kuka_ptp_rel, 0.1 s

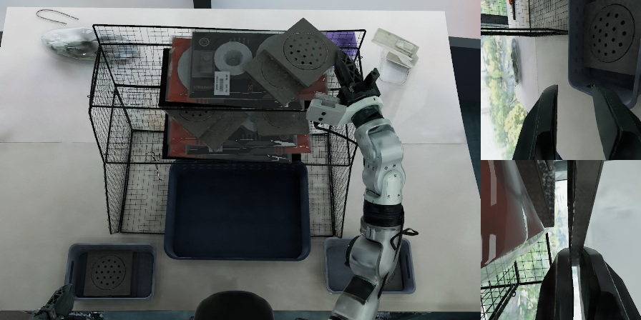R joints -94 -48 16 47 -28 -11 37, 494 -173 426, 95 30 3, 0 -10 99, 9. L joints 36 44 61 4 1 -63 -57, 149 337 122, 81 -28 -51, -53 2 -85, 25. Camera -1 4 1147, 39 -1 -92, -1 -100 1

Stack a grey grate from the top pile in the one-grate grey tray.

R: PTP_REL {A1 0.03, A2 -0.05, A3 -0.01, A4 -0.10, A5 0.04, A6 0.03, A7 0.01}
R: GRIP(0.0)
L: GRIP(25.7)
